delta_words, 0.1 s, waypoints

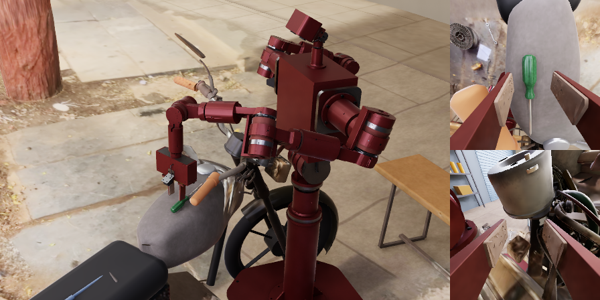R 189 1052 1978, -48 24 -84, -87 0 50, 40. L -158 983 1555, -3 100 1, -76 -3 65, 42. Camera 1980, 0 47 88, 100 0 0

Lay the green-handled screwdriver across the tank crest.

R right 0 tipaway 0 close 1 L down 5 tipaway 0 close 1
